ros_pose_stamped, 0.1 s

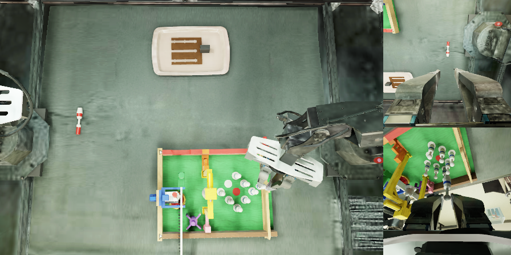R -116 -174 176, -45 20 -87, -39 -92 -1, 11. L 0 295 338, 1 -1 -100, 0 100 -1, 20. Camera -116 -4 858, 18 -2 -98, 0 -100 2
right_pose: {position: {x: -0.1158, y: -0.1743, z: 0.1757}, orientation: {x: -0.949, y: 0.191, z: 0.246, w: 0.054}}
right_gripper: {position: 0.0108}
left_pose: {position: {x: 0.0002, y: 0.2949, z: 0.3379}, orientation: {x: -0.001, y: 1.000, z: -0.003, w: 0.003}}
left_gripper: {position: 0.0203}

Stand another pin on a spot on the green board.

right_pose: {position: {x: -0.1100, y: -0.1304, z: 0.1733}, orientation: {x: -0.939, y: 0.225, z: 0.251, w: 0.074}}
right_gripper: {position: 0.0000}
left_pose: {position: {x: 0.0001, y: 0.2950, z: 0.3379}, orientation: {x: -0.001, y: 1.000, z: -0.004, w: 0.003}}
left_gripper: {position: 0.0205}
